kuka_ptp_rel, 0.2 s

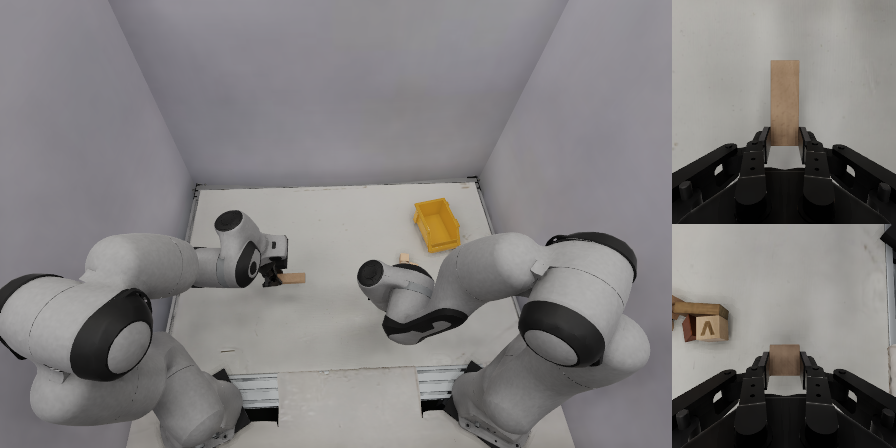R joints -3 -2 1 -159 -26 140 110, 241 -172 71, 4 -37 -93, -100 -7 -1, 28. L joints 10 -14 27 -164 -14 156 36, 344 204 131, 2 -23 -97, -100 0 -2, 28. Camera -151 49 1168, 55 -2 -84, -3 -100 1

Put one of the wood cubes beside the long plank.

R: PTP_REL {A1 0.34, A2 0.56, A3 0.09, A4 -0.81, A5 -0.30, A6 1.02, A7 1.90}
R: GRIP(0.4)
L: GRIP(0.1)
